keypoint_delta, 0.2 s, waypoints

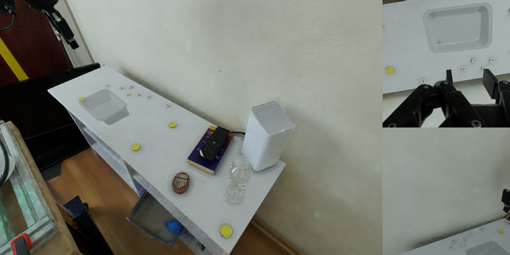R -402 228 644, 8 98 18, -65 -8 76, 45. Camera 577, -2 70 71, 100 3 0

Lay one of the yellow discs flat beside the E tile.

R452572559494501487487502493
